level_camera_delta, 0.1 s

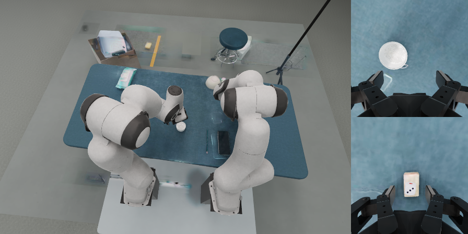R 379 1137 670, 0 100 0, 100 0 9, 50. L 4 1069 534, 0 100 1, -91 0 -41, 85. Camera 1168, 1 89 46, 100 -1 0

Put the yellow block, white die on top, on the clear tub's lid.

R501507507500499499499 L411495494499501500499
